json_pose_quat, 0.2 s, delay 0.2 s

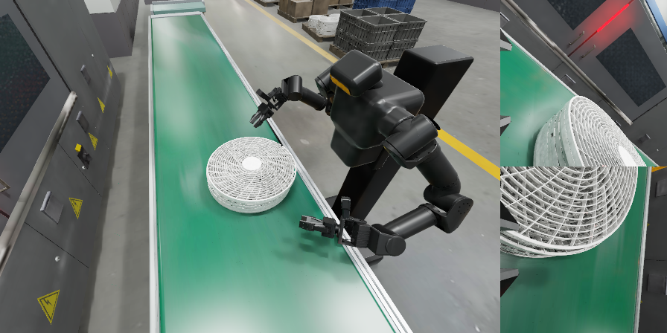R 311 -419 201, 74 11 -66, 15 -99 0, 35. L 320 230 169, 81 -58 -12, -51 -58 -63, 61. Camera 655 615 973, -20 -66 -72, -95 30 0
{"right": {"position": [0.311, -0.419, 0.201], "rotation": [0.031, -0.908, -0.069, -0.412], "gripper": 0.035}, "left": {"position": [0.320, 0.230, 0.169], "rotation": [0.022, -0.591, 0.456, -0.665], "gripper": 0.061}}

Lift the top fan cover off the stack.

{"right": {"position": [0.324, -0.415, 0.198], "rotation": [0.021, -0.912, -0.047, -0.408], "gripper": 0.034}, "left": {"position": [0.313, 0.210, 0.159], "rotation": [0.039, -0.515, 0.510, -0.688], "gripper": 0.060}}
